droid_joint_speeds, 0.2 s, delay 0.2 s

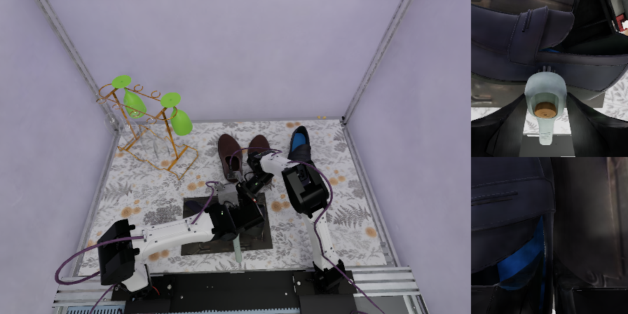R joints 26 133 92 -63 -58 -38, 258 -35 38, -49 70 -52, 57 -20 -80, 9. L joints -70 95 75 -53 -33 -73, 185 -1 126, 60 -2 -80, 11 -99 11, 43. Camera -123 -7 973, 56 -1 -83, -2 -100 0

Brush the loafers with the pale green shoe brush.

[0.00, -0.02, -0.04, 0.07, -0.02, 0.00, 1.00, 0.72, -0.26, -0.18, 0.12, 0.60, 0.87, 1.00]
